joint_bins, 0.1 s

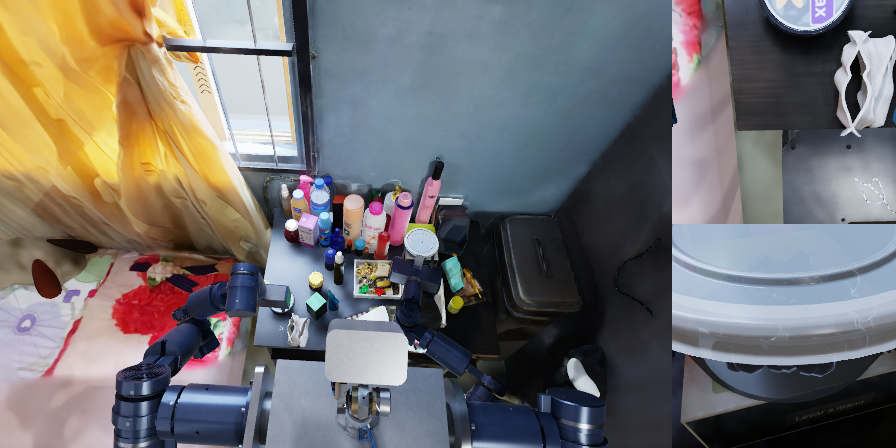R joints 121 -102 32 58 -47 -67 -94, 592 -219 64, 89 -21 -40, -23 -97 -1, 91. L joints -125 -86 151 -130 -39 135 -86, 330 258 153, 12 -1 -99, -2 -100 0, 92. Camera -103 36 1265, 55 3 -83, 6 -100 1

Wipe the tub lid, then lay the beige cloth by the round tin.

128 128 128 129 128 128 127 255 128 128 128 128 128 128 128 255
